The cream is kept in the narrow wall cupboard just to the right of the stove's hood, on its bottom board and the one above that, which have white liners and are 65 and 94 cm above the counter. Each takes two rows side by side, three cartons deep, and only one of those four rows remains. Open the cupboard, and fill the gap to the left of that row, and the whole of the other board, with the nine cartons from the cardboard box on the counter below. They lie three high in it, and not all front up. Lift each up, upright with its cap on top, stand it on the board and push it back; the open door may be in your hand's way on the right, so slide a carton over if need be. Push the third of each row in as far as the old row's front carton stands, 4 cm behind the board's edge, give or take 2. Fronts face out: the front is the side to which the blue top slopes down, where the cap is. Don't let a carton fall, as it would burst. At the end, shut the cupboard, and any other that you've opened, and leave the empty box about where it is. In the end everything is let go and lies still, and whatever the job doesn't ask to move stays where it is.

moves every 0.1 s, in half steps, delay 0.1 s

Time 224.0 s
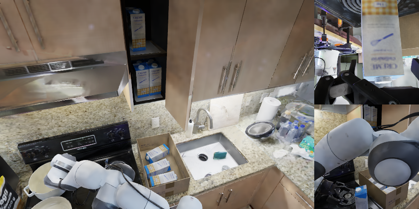C535 R424755402585550484519498598086e454680353

R496506501
R496506499
R496506501
R498506499
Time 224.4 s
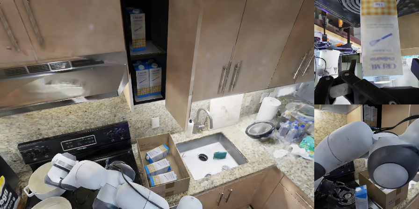C535 R424755402585550482521499598086e454682354

R498504499
hold
hold
hold
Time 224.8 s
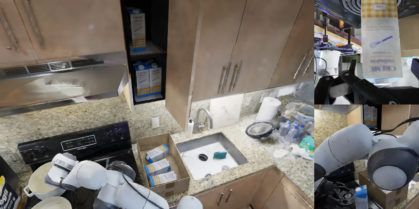C535 R423756402585550482521500598086e454684354

hold
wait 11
R525518499498496484500
R548540499496490470500
R558548498495490466500
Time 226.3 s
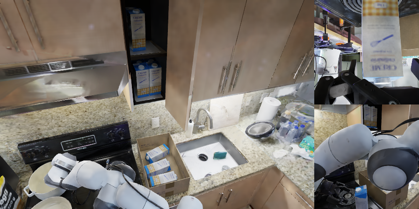C535 R426756402587546482520501598086e454686355

R560552498497492466500
R551538496498494471500
R544522494497494476500
R536510496498496480500e489518474
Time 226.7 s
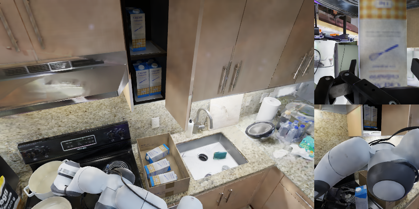C535 R435763401593531483518501598086e453692354

R534504495499496482500e488512470
R531504493500496484500
R528508490500498484500
R528510490500498485500
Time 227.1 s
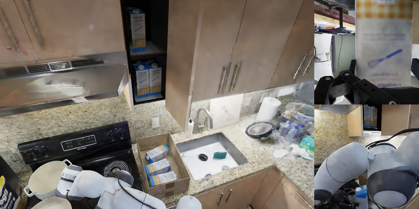C535 R440764401596523484516501599086e452693352

R527510492501500487500
R520506497501500489500
R510504499500498494500
hold
